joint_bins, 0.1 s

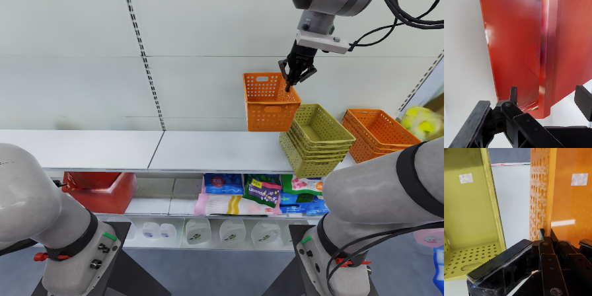R joints 6 -22 1 -131 11 107 7, 415 -276 344, -6 17 -98, 4 99 16, 3. L joints -39 -71 138 -153 12 194 14, 255 689 -90, 75 -1 -66, -66 -1 -75, 68. Camera -208 -53 638, 73 2 -69, 2 -100 -1

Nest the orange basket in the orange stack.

124 128 121 129 125 126 118 0 128 128 128 128 128 128 128 197
